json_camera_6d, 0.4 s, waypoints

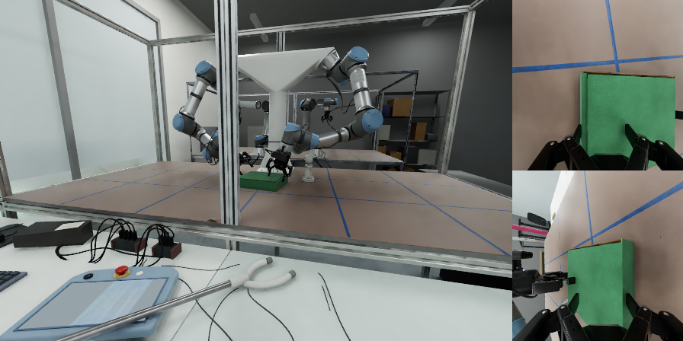R -49 9 1328, 64 75 -15, -65 64 42, 88. L 113 49 1266, -27 91 31, -87 -37 32, 88. Camera 341, 0 -98 -20
{"right": {"position": [-0.049, 0.009, 1.328], "rotation": [-0.408, 0.174, -0.896, -0.647, 0.638, 0.418], "gripper": 0.088}, "left": {"position": [0.113, 0.049, 1.266], "rotation": [-0.406, 0.180, -0.896, -0.873, -0.368, 0.321], "gripper": 0.088}}

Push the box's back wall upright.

{"right": {"position": [-0.050, 0.009, 1.328], "rotation": [-0.409, 0.183, -0.894, -0.643, 0.637, 0.424], "gripper": 0.088}, "left": {"position": [0.115, 0.049, 1.266], "rotation": [-0.405, 0.184, -0.896, -0.876, -0.357, 0.323], "gripper": 0.087}}
